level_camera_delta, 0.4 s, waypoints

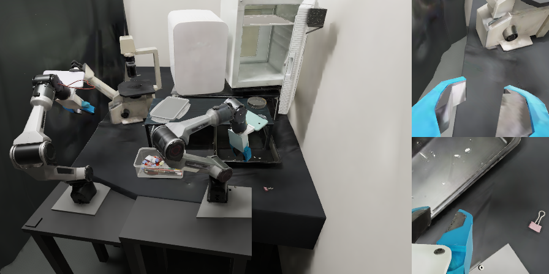R 160 696 839, 27 91 32, 72 3 -69, 35. L -531 583 1002, 0 69 72, 100 -3 3, 40. Camera 786, 1 58 81, 100 -1 0

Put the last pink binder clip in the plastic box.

R572511390483555507501 L500500500500500500501
